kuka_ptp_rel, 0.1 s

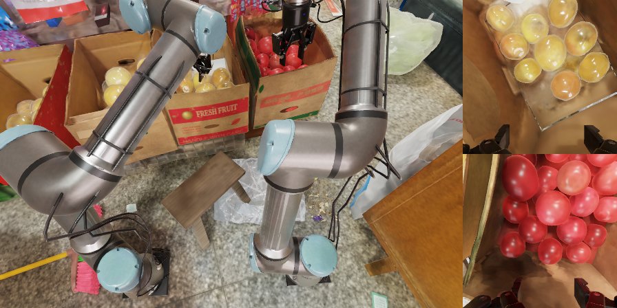R joints 81 -71 41 -52 -96 150, 550 -270 286, -16 -8 -98, 37 -93 1, 64. L joints 49 -77 56 -67 -82 -200, 531 71 261, 7 13 -99, -34 -93 -14, 88. Camera -107 -39 795, 52 -2 -85, -7 -100 -2

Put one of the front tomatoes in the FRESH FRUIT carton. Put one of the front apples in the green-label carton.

R: PTP_REL {A1 0.04, A2 -0.03, A3 0.66, A4 -0.40, A5 -0.11, A6 0.42}
R: GRIP(64.3)
L: PTP_REL {A1 0.02, A2 0.26, A3 0.39, A4 -0.51, A5 -0.23, A6 0.61}
